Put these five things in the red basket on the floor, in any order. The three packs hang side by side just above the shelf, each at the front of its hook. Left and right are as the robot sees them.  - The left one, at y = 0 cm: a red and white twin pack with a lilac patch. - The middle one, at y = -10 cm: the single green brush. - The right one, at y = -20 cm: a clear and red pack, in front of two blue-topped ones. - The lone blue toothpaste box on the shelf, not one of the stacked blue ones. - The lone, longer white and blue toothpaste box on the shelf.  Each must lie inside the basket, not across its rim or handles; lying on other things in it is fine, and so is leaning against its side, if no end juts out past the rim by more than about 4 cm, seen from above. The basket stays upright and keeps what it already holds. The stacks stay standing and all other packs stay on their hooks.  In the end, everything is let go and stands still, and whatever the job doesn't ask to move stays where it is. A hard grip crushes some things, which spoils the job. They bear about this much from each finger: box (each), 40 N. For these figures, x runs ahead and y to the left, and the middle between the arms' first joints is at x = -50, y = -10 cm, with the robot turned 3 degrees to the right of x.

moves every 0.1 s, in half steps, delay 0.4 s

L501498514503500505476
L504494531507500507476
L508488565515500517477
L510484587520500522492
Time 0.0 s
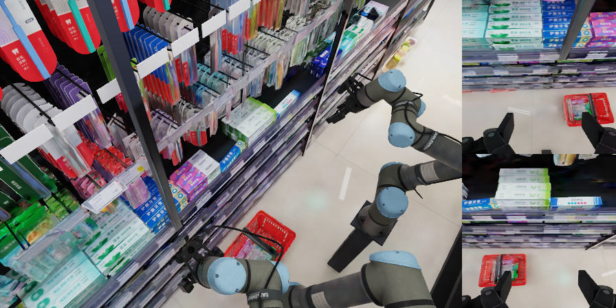C554 R605750476462587531565501576088 L473752324466588534567498574088

L516478621527502531500
L519474640532502534500
L522472655535502539500
L520474654535500539500
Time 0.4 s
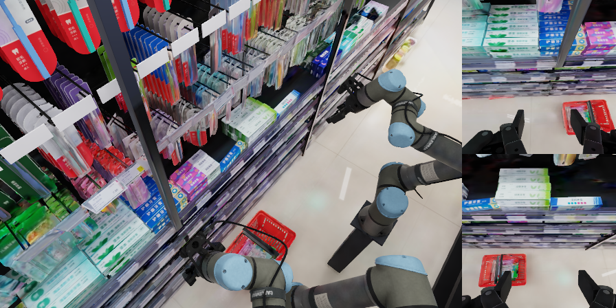C554 R605750476462587531565501576088 L474751332460583539568498574064

L518474656535500539500
L516474656536500537500
L501476657536500537500
L489480657534500537500
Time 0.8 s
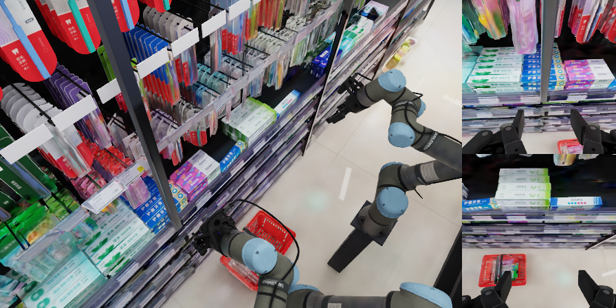C554 R605750476462587531565501576088 L477746353446566552569499573063

L464486650532500534500
L451486645531502532500
L439490621524500527500
L443494601518500522500
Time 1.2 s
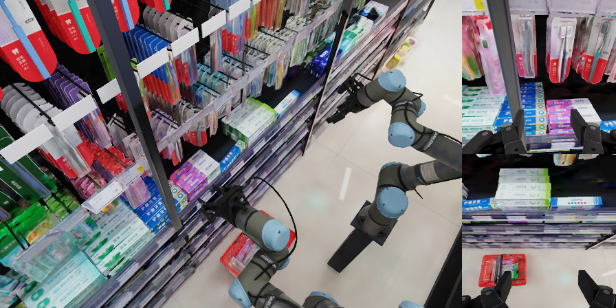C554 R605750476462587531565501576088 L479740386432533565569499573063

L453498565512500514500
L465500546508500510500
L482500521
L492500511
